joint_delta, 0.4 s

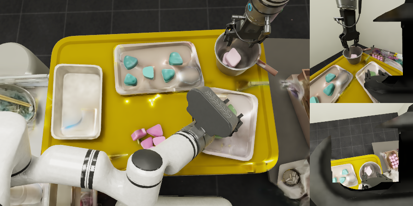R joints 82 92 -117 -29 -109 -87 208, 478 -161 105, 10 1 -99, -8 -100 -2, 44. L joints -57 -112 155 97 174 54 -245, 326 -139 43, 48 -58 -66, -77 -64 0, 41. Camera 164 4 700, 27 6 -96, 0 -100 -6

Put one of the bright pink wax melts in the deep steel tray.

R500500500500500500500499 L416636484563245493592492
